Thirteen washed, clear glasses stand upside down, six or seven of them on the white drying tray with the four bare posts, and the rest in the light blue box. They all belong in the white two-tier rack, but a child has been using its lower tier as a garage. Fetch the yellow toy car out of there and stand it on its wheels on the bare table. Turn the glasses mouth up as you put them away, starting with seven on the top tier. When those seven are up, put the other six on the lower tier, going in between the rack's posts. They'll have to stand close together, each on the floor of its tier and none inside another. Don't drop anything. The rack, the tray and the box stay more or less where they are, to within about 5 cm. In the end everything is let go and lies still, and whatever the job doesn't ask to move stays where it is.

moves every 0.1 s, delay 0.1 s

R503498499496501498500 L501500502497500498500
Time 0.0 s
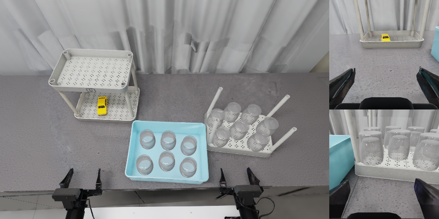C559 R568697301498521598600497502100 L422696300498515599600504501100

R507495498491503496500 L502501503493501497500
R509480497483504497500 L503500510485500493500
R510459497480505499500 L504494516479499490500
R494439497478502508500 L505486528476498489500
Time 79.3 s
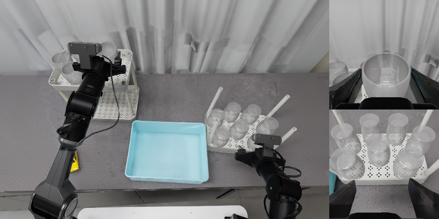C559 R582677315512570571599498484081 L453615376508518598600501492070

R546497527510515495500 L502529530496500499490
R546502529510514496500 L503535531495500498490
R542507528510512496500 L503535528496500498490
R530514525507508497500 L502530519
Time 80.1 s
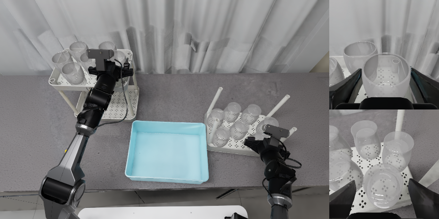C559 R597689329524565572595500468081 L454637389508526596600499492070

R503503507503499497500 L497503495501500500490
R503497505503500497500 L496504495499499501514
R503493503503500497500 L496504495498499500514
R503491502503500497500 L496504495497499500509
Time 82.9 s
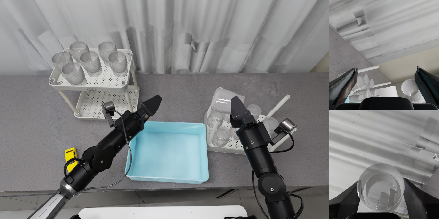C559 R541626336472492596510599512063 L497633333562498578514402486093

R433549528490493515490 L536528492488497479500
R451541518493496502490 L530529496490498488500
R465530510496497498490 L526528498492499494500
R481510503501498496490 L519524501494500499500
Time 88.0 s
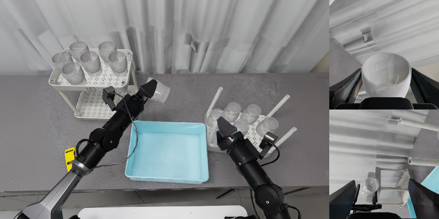C559 R547644322467522592531594489081 L483630355551508586545412482070

R575548526461515455500 L424438502524487546490
R568551534459512456500 L426452506520484549490
R561552538459509456500 L428466510517481551490
R543551536462505458500 L438485514511482547490
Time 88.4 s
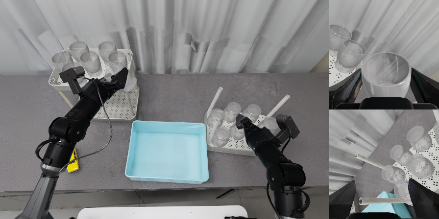C559 R573655331507563577570552451081 L456617357530516594587456479070

R528549532464502460500 L448499517506483543490
R514540522473501470500 L467504517503489530490
R506533513480500479500 L482504516502493520490
R503524503488501489500 L495497511503498509490
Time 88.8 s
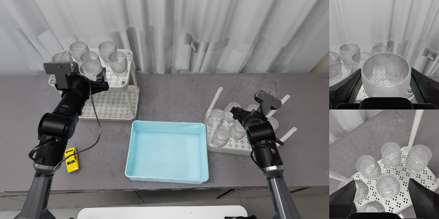C559 R579665341535574558583505444081 L440621361507525597600497494070

R502518498491502495500 L502491507505500504490
R502515495493502498500 L505487505506502501490
R502515494493502499500 L506486504506502499490
R502515493494502499500 L507487504506503499490
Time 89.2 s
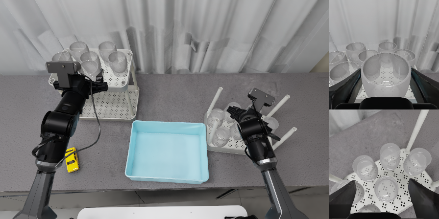C559 R579665342536574557583503444081 L439622361505526596600500495070

R502515493493502499500 L508487504506503499490
R502514494494502499500 L507488504505502499490
R502511496496501499500 L505491503504502499490
R501507497 L504495502
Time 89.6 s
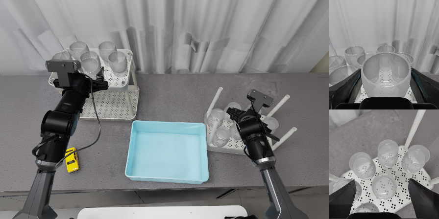C559 R579668341537576553582500442081 L440619362506522597600500494070

R501503498 L503498501
hold
hold
hold
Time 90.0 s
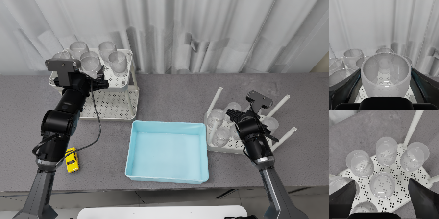C559 R579669340538577552582499442081 L440618362507521598600500493070

R500508501497500503500 L501502508
R500517502495500505500 L501505515501499501490
R500529503492500508500 L502516526500499502490
R500537505490499509500 L502525532499498502490
R501538507492499508500 L503532527498498502490
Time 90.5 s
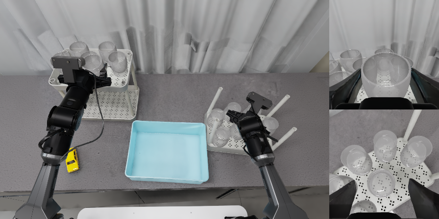C559 R580677340534583545581499441081 L442623370507521598600501493070

R501535508495499506500 L504536519496499502490
R502528507498499504500 L503534508497500501490
R502523507500499503500 L502530501
R501516505 L500522498499500500490
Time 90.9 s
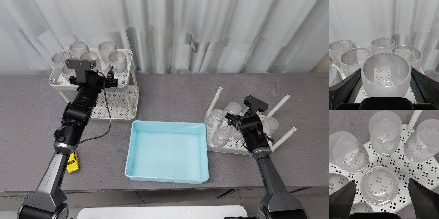C559 R581687342531586540581498442081 L443636375506525597600502493070

R500512503500500502500 L499515495
R499506502 L498506493499499501514
R499503502 L497506493498499500514
R499501502 L497507494497499500509
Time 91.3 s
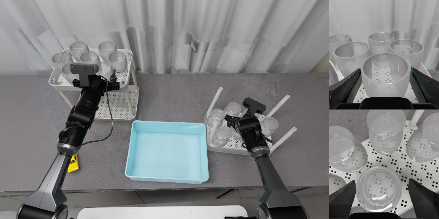C559 R582690342531586540582498442081 L444637376507522597600503492083

L496508494497498501500
L496509494496498501500
L496510494496498500500
R499500501501500502471 L493515492493497501500
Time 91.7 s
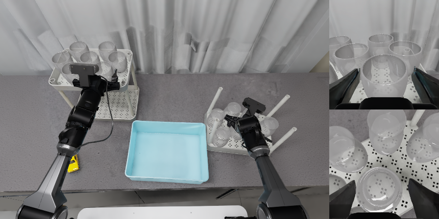C559 R582690343530586540582498442081 L444637375507522597600503492083

R499500500501500502471 L491519491490496502500
R499500500500500501484 L492515485491497501500
R499500499500500501492 L495509479493498500500
R499491499501500500492 L500503469494500496500
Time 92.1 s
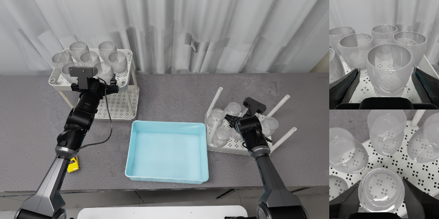C559 R582690343530586541581500442061 L441640370504529595600502495083

R500483499502500500492 L504501463494501492500
R499469499503500501490 L515502456492504479500
R499454499504501501490 L525504453490507469500
R497434502512503505490 L534507460488508458500
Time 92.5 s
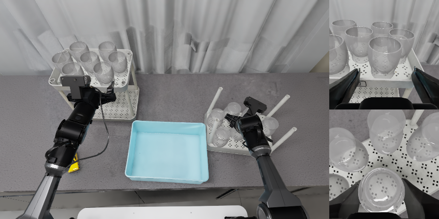C559 R581684343528587540581502441061 L447636354516532593597476491083

R495422503520506508490 L539510468487509453500
R483408505528508516490 L544514479485508451510
R472400507534509523490 L547516487485507449510
R454397510536508534490 L548516497486503448505
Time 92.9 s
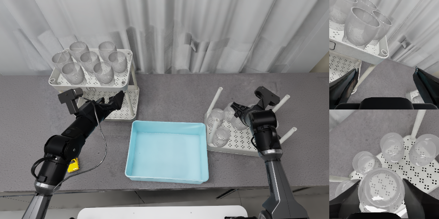C559 R575659345517578560571532437061 L461638345540528587570429491092

R439398513536505541490 L549517502486500448500
R420416516528499547490 L550519507487496449500
R407431519522493551490 L550522510488493450500
R400455521512488551490 L545527511489492458500
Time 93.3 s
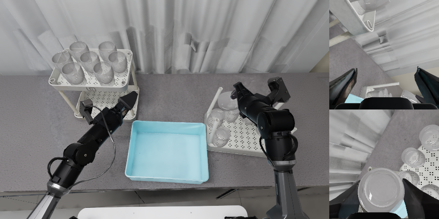C559 R551638349484564575542573447061 L478641344549510587521402500093

R398473524505485550490 L539530511490493466500
R402490523499485547490 L528526509492495478500
R406498522496486545490 L521521506494497487500
R417509519494490542490 L513517505496499495500
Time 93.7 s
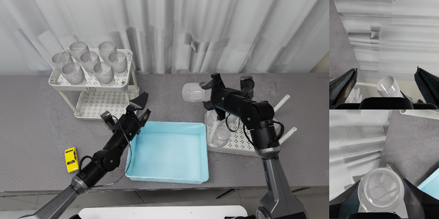C559 R521645356446556563514580441061 L486645346545502589494400506093

R426515516492494539490 L508515504496499499500
R446507510494497531490 L505514504497500501500
R462497505497500524490 L505514504497500502500
R479480501502501516490 L506514504497501503500
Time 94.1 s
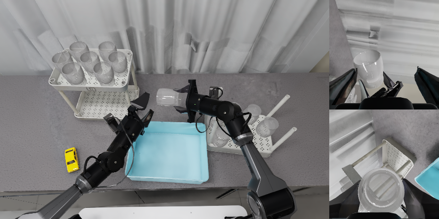C559 R504659359432550553498571430060 L487646346544502590491401507093

R488469499505501512490 L506514504498501503500
R492465497506501509490 L505512503498501503500
R493465497506500509490 L503507501
R493465497506500509490 L502504500
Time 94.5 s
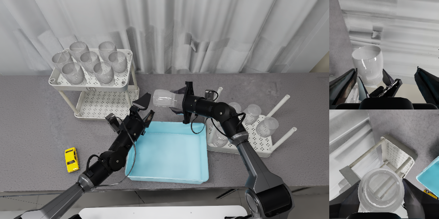C559 R504659359431549553496571429060 L487648347544504590493401508093

R493466497506500509490 L502502499
R494469497506501507490 L502502499
R496476496505500505490 L501502499
R498484496503500503490
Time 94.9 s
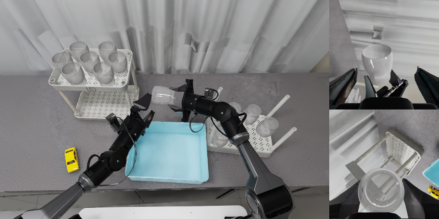C559 R502653359429543556491573433060 L488649347544505589494400508093

R499493498
hold
hold
hold
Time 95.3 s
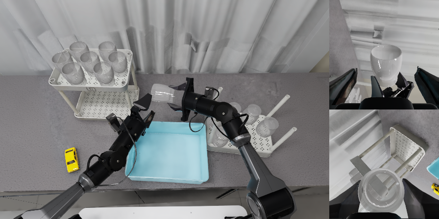C559 R502650359428541556490574433060 L488649347545505589495401509093

L502499509
L504498517500499500500
L508496526501498499500
L509492531502498499500
L508489530503498499500
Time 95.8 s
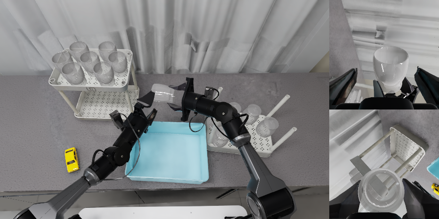C559 R502650359428541556490574433060 L491651353544507589495401510093

L506487526503498498500
L503487519503498499500
L501486513503499499500
L498486508503499499500
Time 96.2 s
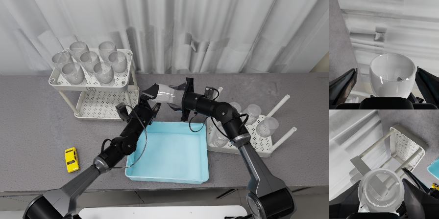C559 R502650359428541556490574433060 L494652360543507590495401510093

L496486504503499498500
L496486502503499498468
L496485501503499498468
L496487500503499499482
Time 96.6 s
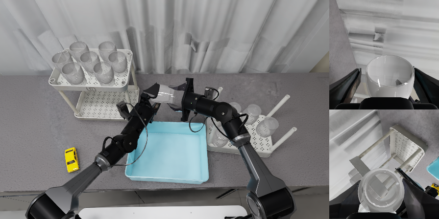C559 R502651359428542556491574433060 L494650362543506590494401510070

R501498500 L495490500502499500492
R500498500 L496491500502499500492
R500498500 L497491500502499500492
R500503499499499499522 L494484500504498498490
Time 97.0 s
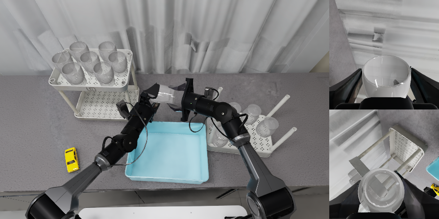C559 R502651359428541556490574433060 L494650362543506590494401510070

R499508498498498498522 L491476500507497497490
R504509495497498498514 L487477500506498496490
R510513493496498497500 L483478501506498496490
R520511488498496494500 L470477498509496498490
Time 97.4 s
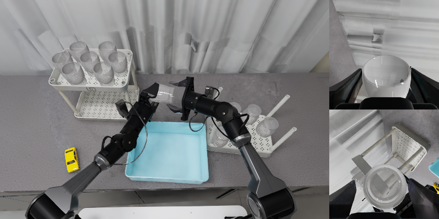C559 R503648358428540557489575434081 L492649363542505590496400507070

R528510483500494490500 L460477493511494500490
R541502485509492474500 L454483477517494514490
R550495489517491460500 L451487463522494527490
R556496496522490447500 L444499454525493542490
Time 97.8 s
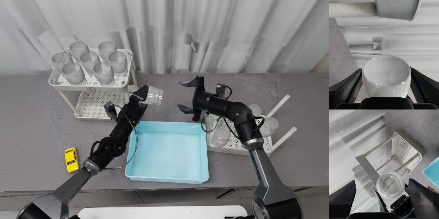C559 R515643355433546559508583445081 L479651356539503592514401498070

R560500501523490441500 L437508453527492552490
R562517505518487438500 L427519472524487556490
R564530507513486436500 L420526490520482557490
R564555508503483437500 L420535508513481555490
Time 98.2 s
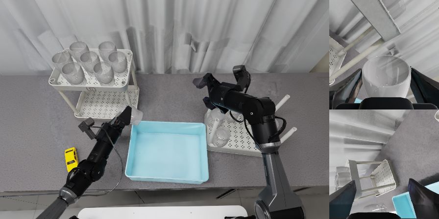C559 R535640354462563568571567478081 L452663344525508596577438485070

R565574509494482438500 L422542517507481553490
R556587511488480445500 L430544522502485547490
R548594511484479451500 L436547524497487543490
R535581507484483464500 L454537520497492530490
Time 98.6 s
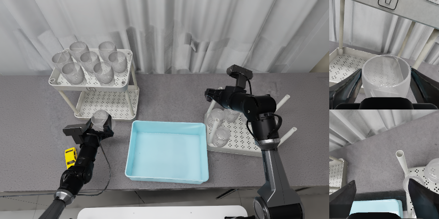C559 R549660356486580559598519498081 L428681349503521598599488499070

R526564504486488474500 L467524515498495521490
R519541503491494484500 L483507510502497509490
R514528502493498489500 L493497508504499504490
R512523501494500492500 L498493506505499500490
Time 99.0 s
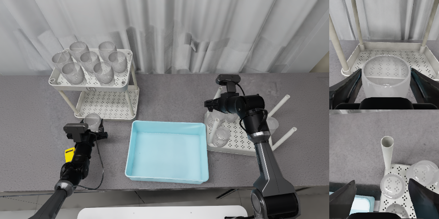C559 R552668357491584554600507506081 L423687350499526597600501501070

R511522500494501493500 L499492506506499499490
R511522500494501494500 L499492506506499498490
R511522500494501494500 L499492506505499498490
R509519500495501495500 L499493504504499498490
